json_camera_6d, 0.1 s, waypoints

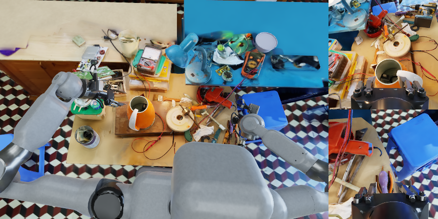R 397 68 1209, 11 2 99, 94 32 -11, 40. L -185 -51 1037, 55 12 83, 4 98 -17, 51. Camera 1258, 2 -37 -93
{"right": {"position": [0.397, 0.068, 1.209], "rotation": [0.318, -0.948, -0.017, 0.942, 0.318, -0.107], "gripper": 0.040}, "left": {"position": [-0.185, -0.051, 1.037], "rotation": [0.835, -0.124, -0.537, 0.038, 0.985, -0.169], "gripper": 0.051}}

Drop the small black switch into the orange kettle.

{"done": true}
